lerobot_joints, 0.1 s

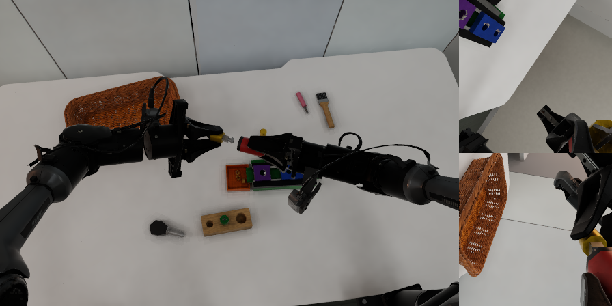R joints 14 100 -37 -52 -57 -73, 316 -50 273, 45 88 -13, -6 18 98, 26. L joints -21 107 -64 -82 58 -5, 350 24 268, 15 -91 -38, 59 -23 78, 20. Camera 76 34 846, 38 -6 -92, -14 -99 0
{"right_j1.pos": 13.5, "right_j2.pos": 100.5, "right_j3.pos": -37.2, "right_j4.pos": -52.0, "right_j5.pos": -56.8, "right_j6.pos": -72.6, "right_grip.pos": 26, "left_j1.pos": -21.1, "left_j2.pos": 106.9, "left_j3.pos": -63.8, "left_j4.pos": -82.3, "left_j5.pos": 57.8, "left_j6.pos": -5.0, "left_grip.pos": 20}

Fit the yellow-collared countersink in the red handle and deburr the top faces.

{"right_j1.pos": 13.5, "right_j2.pos": 100.5, "right_j3.pos": -37.2, "right_j4.pos": -52.0, "right_j5.pos": -56.8, "right_j6.pos": -72.6, "right_grip.pos": 0, "left_j1.pos": -21.5, "left_j2.pos": 106.8, "left_j3.pos": -63.6, "left_j4.pos": -82.7, "left_j5.pos": 57.5, "left_j6.pos": -4.8, "left_grip.pos": 0}
